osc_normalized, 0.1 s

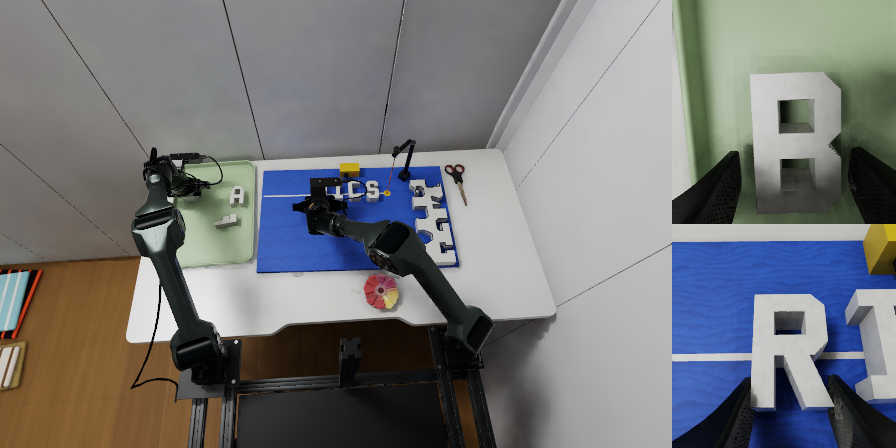R 471 24 35, 72 -2 -70, -2 -100 1, 41. L 530 445 24, 28 1 -96, 1 -100 -1, 57. Camera -169 14 1057, 47 -3 -88, -6 -100 0

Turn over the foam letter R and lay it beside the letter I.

[-0.002, 0.002, -0.001, 0.000, 0.000, 0.000, 0.57, 0.001, 0.000, 0.002, 0.007, 0.007, -0.003, -0.04]
